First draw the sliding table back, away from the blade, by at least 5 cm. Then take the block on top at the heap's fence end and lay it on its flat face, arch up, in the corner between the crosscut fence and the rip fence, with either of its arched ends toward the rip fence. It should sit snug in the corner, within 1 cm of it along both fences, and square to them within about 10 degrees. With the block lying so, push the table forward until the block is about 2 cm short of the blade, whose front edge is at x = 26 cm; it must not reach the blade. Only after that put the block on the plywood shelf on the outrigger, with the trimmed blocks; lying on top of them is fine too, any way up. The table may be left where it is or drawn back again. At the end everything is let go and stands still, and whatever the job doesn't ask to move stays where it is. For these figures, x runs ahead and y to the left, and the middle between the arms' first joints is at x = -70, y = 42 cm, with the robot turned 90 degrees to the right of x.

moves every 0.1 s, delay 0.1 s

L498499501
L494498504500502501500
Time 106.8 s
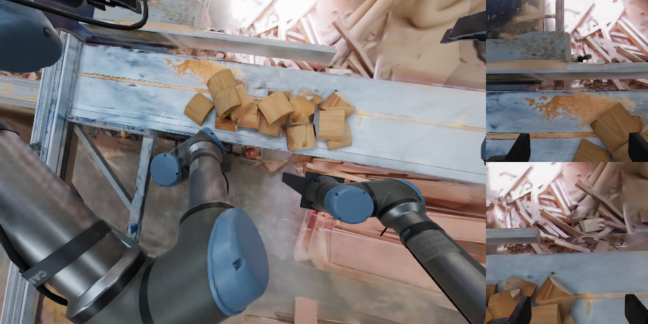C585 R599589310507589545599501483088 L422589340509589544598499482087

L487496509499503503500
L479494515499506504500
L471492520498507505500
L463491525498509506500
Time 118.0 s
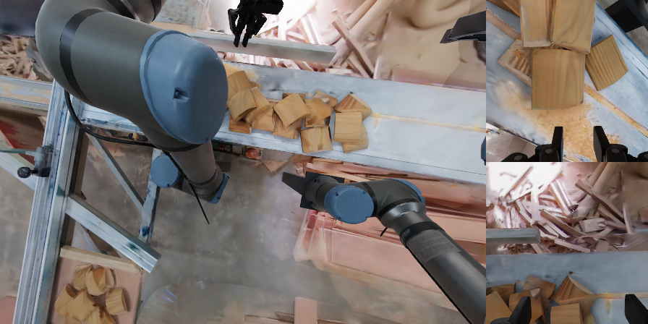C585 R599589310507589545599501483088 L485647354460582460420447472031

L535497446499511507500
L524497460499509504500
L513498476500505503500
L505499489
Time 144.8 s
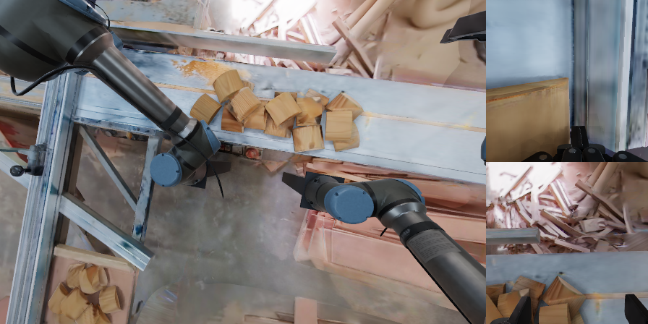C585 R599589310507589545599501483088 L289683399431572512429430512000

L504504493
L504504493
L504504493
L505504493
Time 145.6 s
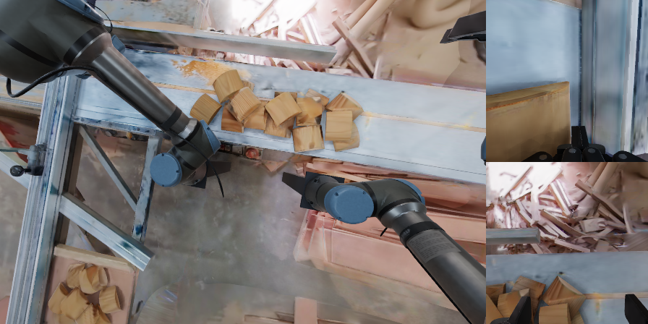C585 R599589310507589545599501483088 L291682395431572512429430512000

L504504493
L504504493
L504504493
L504504493
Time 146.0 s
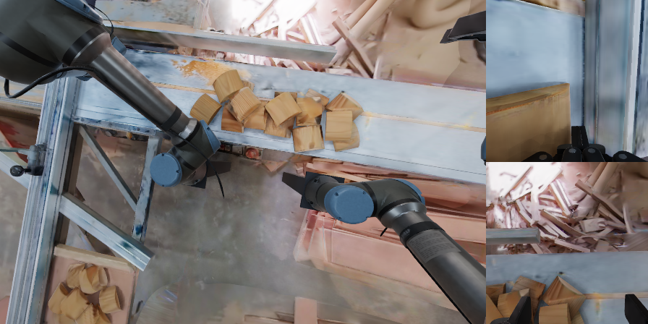C585 R599589310507589545599501483088 L292682393431572512429430512000

L504504493
L504504492
L505504492
L505504493
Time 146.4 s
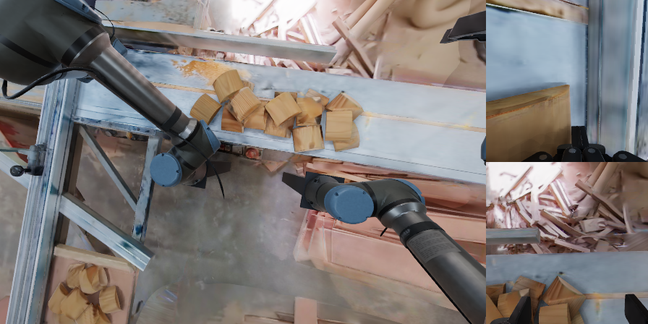C585 R599589310507589545599501483088 L294682391431572512429430512000

L504504493
L504504493
L504504493
L504504493
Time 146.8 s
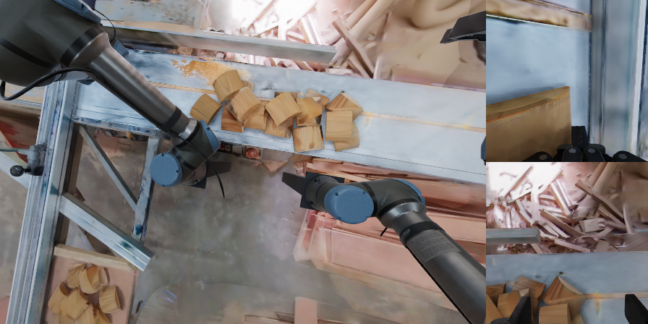C585 R599589310507589545599501483088 L295682389431572512429430512000

L504504493
L504504493
L505504493
L505504493
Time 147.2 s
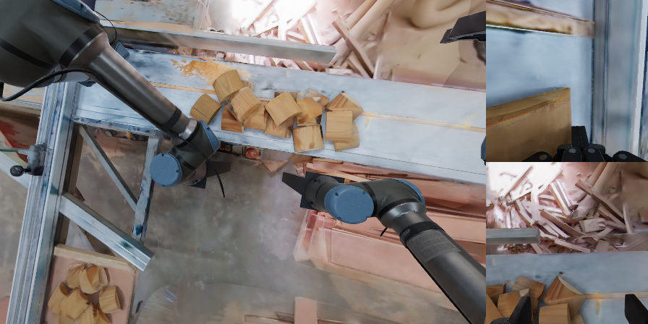C585 R599589310507589545599501483088 L296682387431572512429430512000

L505504492
L504504493
L504504493
L504504493
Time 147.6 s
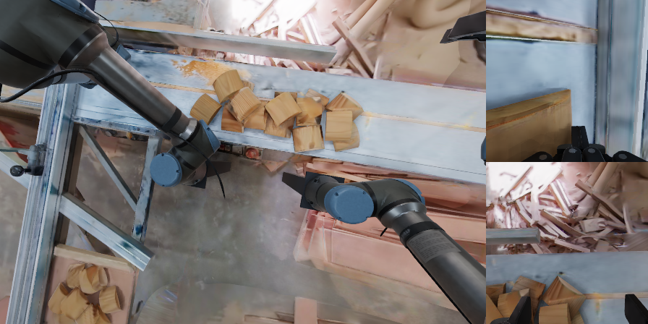C585 R599589310507589545599501483088 L298682385431572512429430512000

L504504493
L504495497499500497500
L504486502498500495500
L506484508497500488514
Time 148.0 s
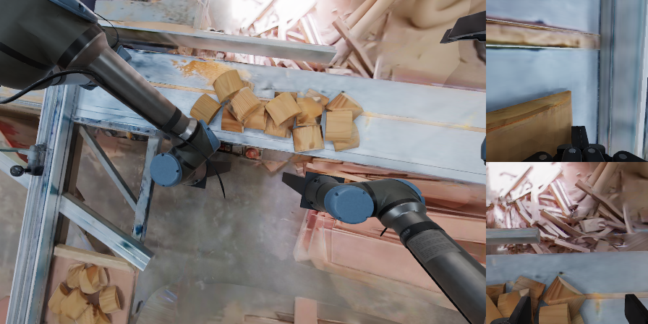C585 R599589310507589545599501483088 L299681383433573512428432512000

L507487512497500483511
L510491513497500479520
L509491512497500479509
L509490512497500479518
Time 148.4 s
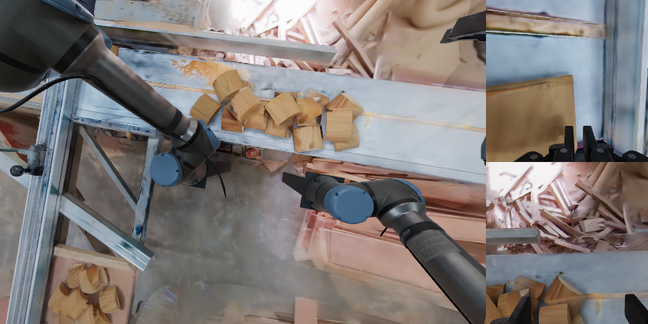C585 R599589310507589545599501483088 L302677387450586508415449515015

L509490512496500479510
L510490512496500478518
L510491512496500478510
L509493511497500479517
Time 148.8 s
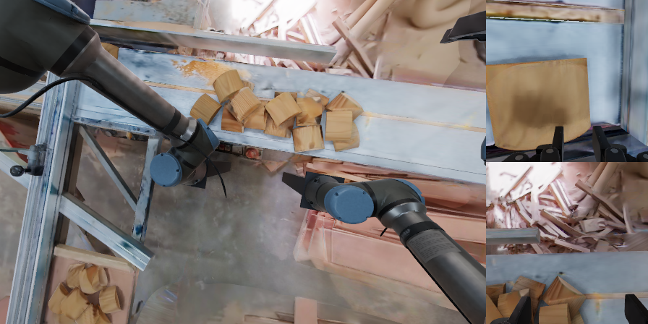C585 R599589310507589545599501483088 L306673391474597504405474517034

L509493511497500481509
L506495508497500485512
L505497506498500488500
L502500503499500494500
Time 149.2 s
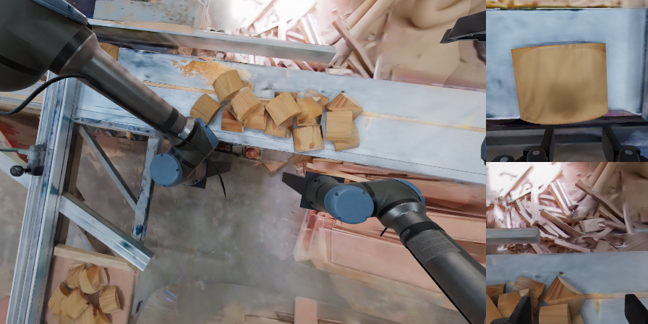C585 R599589310507589545599501483088 L309670395496600501402496517048

hold
hold
hold
hold
hold
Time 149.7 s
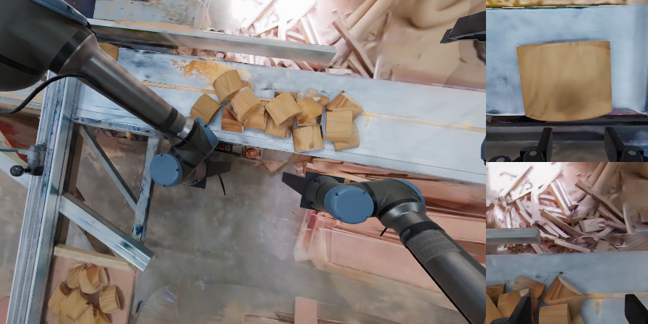C585 R599589310507589545599501483088 L309670395500600500401500517051

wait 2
L501505502502499499500
L503509504504498499500
L504513505506498499500
L504513504506498499500
